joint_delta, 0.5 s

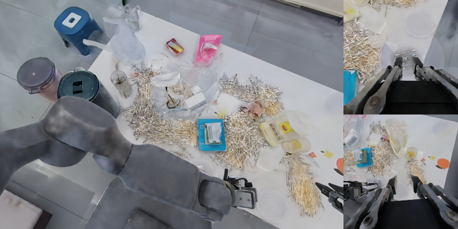R joints 35 3 -112 106 77 -20 2, 371 -391 223, 38 18 -91, 41 -91 -1, 38. L joints 28 -88 74 -69 -51 24 -22, 261 -242 38, 24 -52 -82, -91 -41 0, 21. Camera 213 32 753, 27 14 -95, 45 -89 0

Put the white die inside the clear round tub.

R500500500500500500500501 L501501500496500501498501
